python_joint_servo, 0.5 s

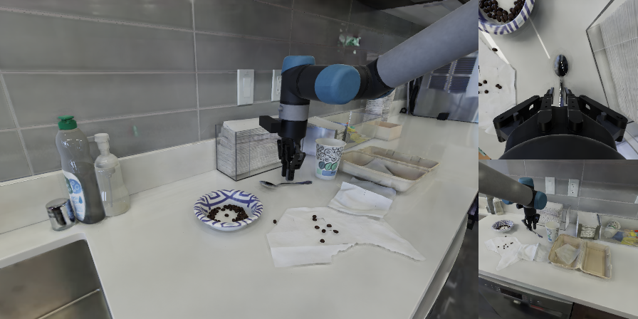R joints -192 -66 96 -120 -90 -78, 628 4 46, 0 0 -100, 92 -40 1, 23. Camera 225 489 322, 74 -57 -36, -61 -80 1
arm.servo_j([-3.349, -1.156, 1.673, -2.093, -1.571, -1.367])
arm.gripper.move(0.023)

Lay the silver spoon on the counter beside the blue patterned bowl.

arm.servo_j([-3.352, -1.142, 1.662, -2.093, -1.569, -1.370])
